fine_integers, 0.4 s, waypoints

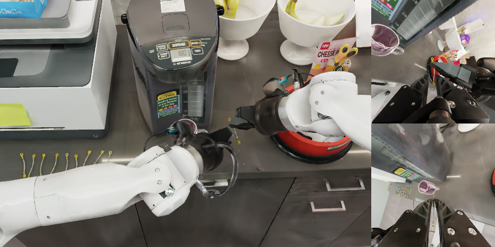R 504 -125 152, 38 55 -74, 16 -83 -54, 0. L 458 -106 163, 63 -60 -49, 9 -57 82, 13. Camera 17 12 869, 57 -3 -82, -6 -100 0
50396,-12524,15181,-24840,-507,-5610,25,45845,-10597,16328,21062,4836,7003,1260

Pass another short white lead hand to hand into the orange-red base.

56695,-22081,15424,-27005,-5467,-7705,0,47460,2750,15292,24064,2402,7626,1294
